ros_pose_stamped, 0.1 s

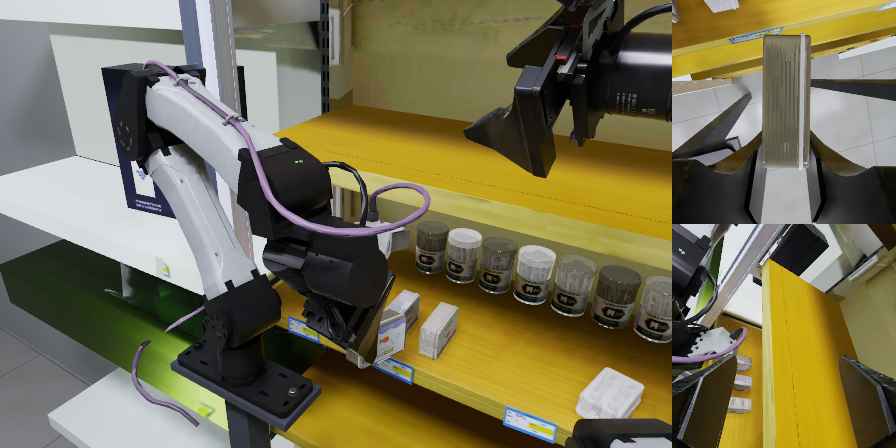R 72 -50 415, 14 99 -1, 76 -10 64, 83. L 52 72 93, 61 -24 -76, -24 -96 11, 29. Camera -388 -174 499, 76 49 -43, 54 -84 0
right_pose: {position: {x: 0.0717, y: -0.0501, z: 0.4154}, orientation: {x: -0.346, y: -0.620, z: -0.657, w: 0.252}}
right_gripper: {position: 0.0830}
left_pose: {position: {x: 0.0522, y: 0.0716, z: 0.0932}, orientation: {x: 0.933, y: -0.095, z: 0.334, w: 0.095}}
left_gripper: {position: 0.0289}

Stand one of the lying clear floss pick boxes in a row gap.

right_pose: {position: {x: 0.0981, y: -0.0522, z: 0.4418}, orientation: {x: -0.451, y: -0.563, z: -0.646, w: 0.249}}
right_gripper: {position: 0.0836}
left_pose: {position: {x: 0.0732, y: 0.0894, z: 0.0742}, orientation: {x: 0.919, y: -0.038, z: 0.390, w: 0.045}}
left_gripper: {position: 0.0182}
